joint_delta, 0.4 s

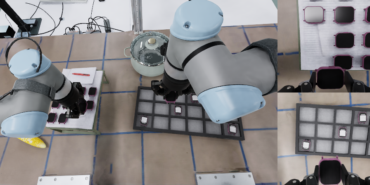R joints 108 -97 99 -93 -90 21, 381 -114 325, 0 0 -100, -4 -100 0, 38. L joints -90 -77 -119 -74 90 -86, 386 234 228, 0 0 -100, 100 -8 0, 51. Camera 178 -25 813, 41 4 -91, -2 -100 -5

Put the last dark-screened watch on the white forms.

R500500500500500500481 L596541390569499596469
